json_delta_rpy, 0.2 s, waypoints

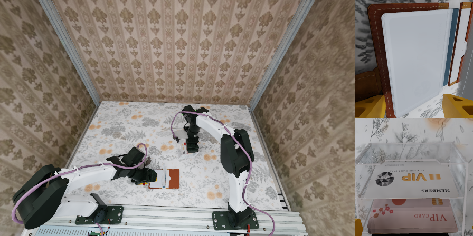R 351 -99 77, -1 13 -99, 99 15 1, 92. L 154 92 28, 0 -56 -83, 1 -83 56, 47. Camera -116 -40 837, 65 1 -76, 3 -100 1

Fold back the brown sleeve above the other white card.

{"right": {"position": {"x": 0.0, "y": -0.9, "z": 9.1}, "rotation": {"roll": -0.5, "pitch": 0.4, "yaw": -0.1}, "grip": 1.00}, "left": {"position": {"x": -0.1, "y": 0.0, "z": 0.0}, "rotation": {"roll": 0.0, "pitch": 0.1, "yaw": 0.0}}}
